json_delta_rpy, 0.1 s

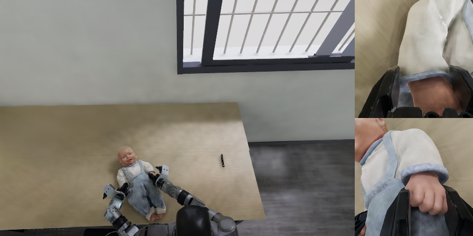R 321 212 64, 56 59 -58, 4 -72 -69, 28. L 256 367 49, 71 3 -70, 59 -56 58, 45. Camera -82 45 1227, 57 2 -82, 1 -100 -1

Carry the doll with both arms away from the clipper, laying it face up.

{"right": {"position": {"x": 0.6, "y": -1.8, "z": -2.1}, "rotation": {"roll": -0.1, "pitch": 0.2, "yaw": -0.3}, "grip": 0.82}, "left": {"position": {"x": -1.0, "y": 1.5, "z": -0.5}, "rotation": {"roll": 0.3, "pitch": 0.2, "yaw": 0.5}, "grip": 0.79}}
